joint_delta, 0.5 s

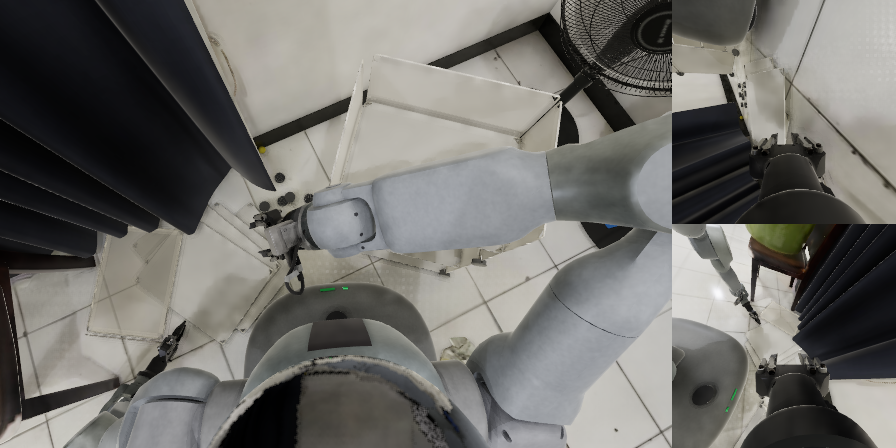R joints -103 -75 88 124 92 -20 -7, 282 165 548, 9 59 -80, 90 31 32, 50. L joints 86 -48 3 -24 66 -15 -71, 101 524 39, 80 -28 -53, -45 31 -84, 31. Camera 136 5 1243, 24 -1 -97, -4 -100 0

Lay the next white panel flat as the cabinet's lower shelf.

R500500500500500500500501 L480502498466492503551499
